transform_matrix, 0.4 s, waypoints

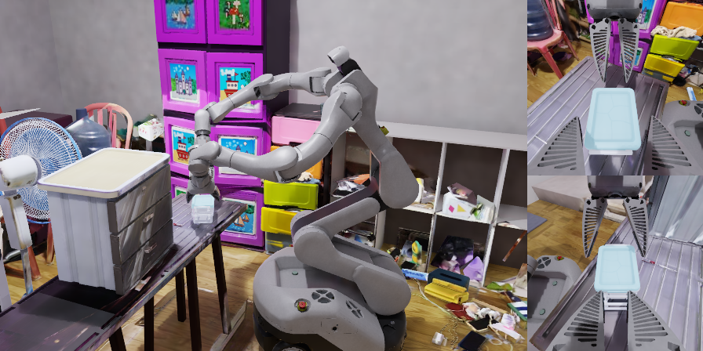R 552 -88 102, -5 62 -78, 100 7 -1, 40. L 545 15 97, 4 -66 -75, -100 -7 1, 114. Base. Camera 329 1826 862, -2 -94 -34, -100 2 0
right matrix: -0.045 0.998 -0.053 0.552 0.781 0.068 0.621 -0.088 0.623 -0.013 -0.782 0.102; gripper: 0.040
left matrix: 0.059 -0.997 0.042 0.545 -0.750 -0.072 -0.658 0.015 0.659 0.008 -0.752 0.097; gripper: 0.114
base: 0.000 0.000 0.000

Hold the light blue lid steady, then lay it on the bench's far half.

right matrix: -0.054 0.998 -0.043 0.551 0.860 0.068 0.506 -0.045 0.508 -0.010 -0.861 0.107; gripper: 0.111
left matrix: 0.060 -0.997 0.044 0.540 -0.741 -0.074 -0.668 0.072 0.669 0.007 -0.743 0.100; gripper: 0.102
